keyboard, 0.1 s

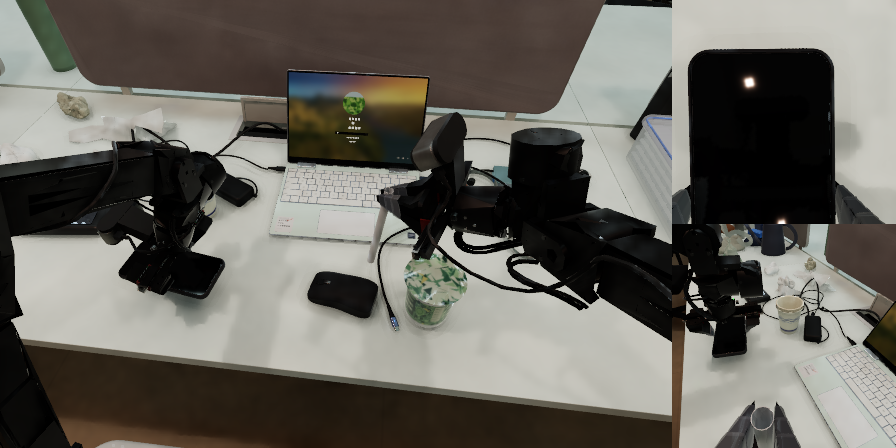R 65 366 371, -85 27 45, 48 4 88, 11. L -275 562 407, -35 93 10, 28 0 96, 80. Camera 619, 0 75 67, 100 0 0

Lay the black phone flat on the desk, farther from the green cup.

R> a19 f5 w5 q3 l1 x11 L> a24 f3 w11 q4 x40
